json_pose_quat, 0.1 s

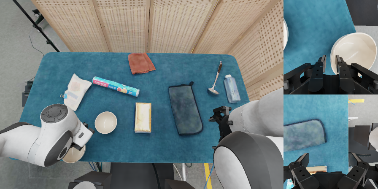R 324 -248 298, -3 -1 -100, -100 -2 3, 85. L 264 313 69, -19 15 -97, -89 39 23, 21. Camera 259 0 763, 37 3 -93, 10 -100 0
{"right": {"position": [0.324, -0.248, 0.298], "rotation": [0.016, 0.715, -0.699, -0.008], "gripper": 0.085}, "left": {"position": [0.264, 0.313, 0.069], "rotation": [0.038, 0.540, -0.833, -0.115], "gripper": 0.021}}

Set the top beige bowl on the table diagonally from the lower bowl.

{"left": {"position": [0.265, 0.312, 0.072]}}
